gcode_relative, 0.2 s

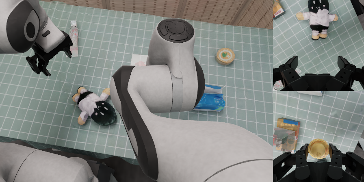R 295 7 181, 0 4 -100, -97 -26 -1, 43. L 340 339 206, -7 -5 -100, -86 50 3, 85. Camera 28 23 827, 38 6 -92, 16 -99 0

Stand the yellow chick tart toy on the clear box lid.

T1 G91 G1 X21.5 Y9.5 Z1.7 A0.0 B0.0 C0.0 S3.4
T2 G91 G1 X0.4 Y-1.0 Z0.0
